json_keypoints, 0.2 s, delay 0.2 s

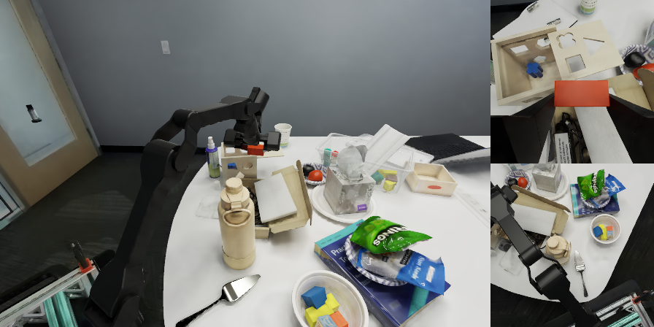R 559 158 193, 51 30 -81, 51 -86 0, 55. Camera 38 -328 573, 59 61 -52, 70 -71 -4
{"arm": {"points": [498.7, 122.5, 289.8, 540.4, 190.4, 192.5, 578.5, 125.5, 192.6]}}

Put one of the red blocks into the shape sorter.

{"arm": {"points": [498.3, 207.6, 275.0, 546.4, 269.0, 182.2, 568.3, 242.9, 182.5]}}
